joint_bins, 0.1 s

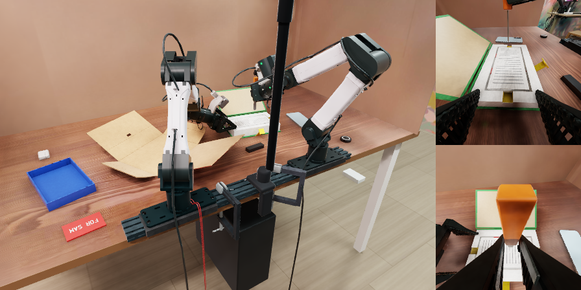R joints 15 62 28 2 21 13, 332 -226 149, 85 -16 -50, -18 -98 1, 19. L joints -30 131 77 3 59 47, 354 -115 49, -14 -91 -39, -99 15 0, 88. Camera -592 453 565, 76 -42 -49, -48 -88 0

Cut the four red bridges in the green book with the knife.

122 131 128 131 124 125 0 128 128 128 128 128 128 255
